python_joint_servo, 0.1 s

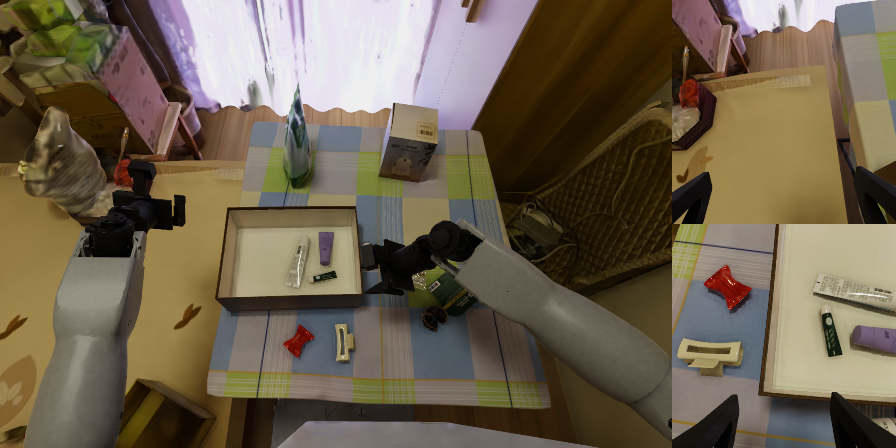R joints -15 -41 48 106 3 -26 58, 398 -25 163, -8 64 -76, 99 11 -1, 56. L joints -11 24 11 -104 12 44 8, 563 443 215, 78 8 -62, -1 -99 -15, 89. Torso joints -170. Base. Head 0 62. Camera 159 61 860, 47 -2 -88, 1 -100 2
right.servo_j([-0.257, -0.717, 0.834, 1.847, 0.046, -0.445, 1.014])
right.gripper.move(0.056)
left.servo_j([-0.187, 0.421, 0.185, -1.808, 0.212, 0.762, 0.134])
left.gripper.move(0.089)
torso.move(-0.170)
base.move(0.000, 0.000, 0.000)
head.move(0.000, 1.083)

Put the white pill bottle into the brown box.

right.servo_j([-0.307, -0.696, 0.833, 1.767, 0.045, -0.396, 1.049])
right.gripper.move(0.057)
left.gripper.move(0.088)
